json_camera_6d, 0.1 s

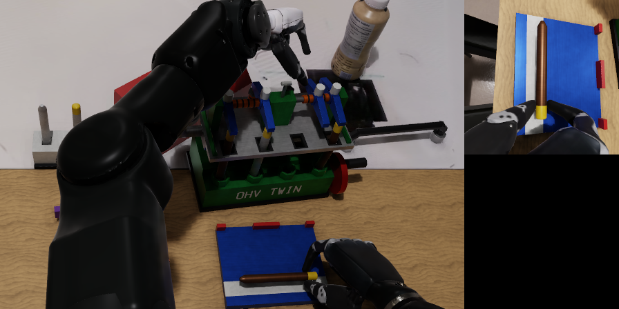R 103 170 819, -59 34 73, -9 -93 36, 11, tips 0 98 169, -1 133 177, -14 100 120, -32 100 119, -50 103 119. L 104 -131 854, 51 58 64, 11 -78 62, 55, tips -2 88 168, -6 155 175, 7 102 116, 26 106 115, 44 111 111. Camera 759, 16 -60 -78
{"right": {"position": [0.103, 0.170, 0.819], "rotation": [-0.804, -0.146, -0.576, -0.088, -0.930, 0.358], "gripper": 0.011, "thumb": [0.000, 0.098, 0.169], "index": [-0.001, 0.133, 0.177], "middle": [-0.014, 0.100, 0.120], "ring": [-0.032, 0.100, 0.119], "little": [-0.050, 0.103, 0.119]}, "left": {"position": [0.104, -0.131, 0.854], "rotation": [-0.854, 0.246, 0.458, 0.110, -0.775, 0.622], "gripper": 0.055, "thumb": [-0.002, 0.088, 0.168], "index": [-0.006, 0.155, 0.175], "middle": [0.007, 0.102, 0.116], "ring": [0.026, 0.106, 0.115], "little": [0.044, 0.111, 0.111]}}

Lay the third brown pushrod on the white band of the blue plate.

{"right": {"position": [0.104, 0.177, 0.826], "rotation": [-0.807, -0.140, -0.574, -0.090, -0.931, 0.354], "gripper": 0.000, "thumb": [0.000, 0.097, 0.169], "index": [-0.001, 0.133, 0.177], "middle": [-0.014, 0.100, 0.120], "ring": [-0.032, 0.100, 0.119], "little": [-0.050, 0.103, 0.119]}, "left": {"position": [0.105, -0.131, 0.854], "rotation": [-0.854, 0.246, 0.458, 0.110, -0.775, 0.622], "gripper": 0.060, "thumb": [-0.002, 0.088, 0.168], "index": [-0.006, 0.155, 0.175], "middle": [0.007, 0.102, 0.116], "ring": [0.026, 0.106, 0.115], "little": [0.044, 0.111, 0.111]}}
